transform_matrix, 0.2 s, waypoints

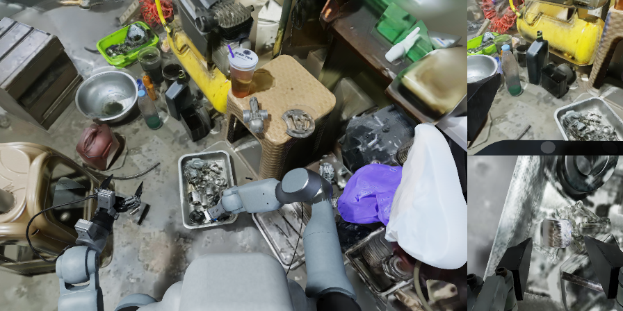R 420 69 58, 8 28 -96, 87 45 21, 48. L 421 331 521, 93 -25 -27, -26 -97 0, 101. Camera 35 6 1474, 43 -2 -90, -3 -100 1
right matrix: -0.487 0.869 0.082 0.420 0.848 0.449 0.279 0.069 0.206 0.206 -0.957 0.058; gripper: 0.048
left matrix: 0.258 -0.259 0.931 0.421 -0.071 -0.966 -0.249 0.331 0.964 -0.002 -0.268 0.521; gripper: 0.101

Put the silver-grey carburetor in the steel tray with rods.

right matrix: -0.424 0.901 0.094 0.421 0.879 0.384 0.282 0.068 0.218 0.202 -0.955 0.069
